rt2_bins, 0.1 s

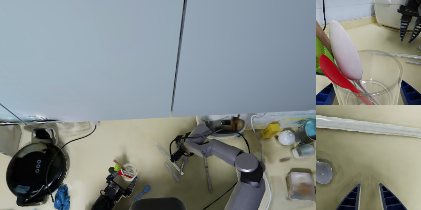R 451 -177 33, 13 17 -98, 70 68 21, 24. L 321 105 80, 78 -61 -11, -62 -79 0, 80. Camera 70 -25 1315, 46 -3 -89, -6 -100 0

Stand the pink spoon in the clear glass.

0 118 126 129 124 137 139 195 128 128 128 128 128 128 74
